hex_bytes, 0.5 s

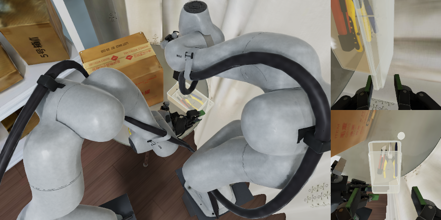R 89 840 585, 0 100 0, 64 0 77, 91. L 156 988 465, 82 28 50, 22 -96 17, 41. Camera 1055, 0 89 45, 100 0 0

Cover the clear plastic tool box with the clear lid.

8008008008008008000006CE8218618008008008BC
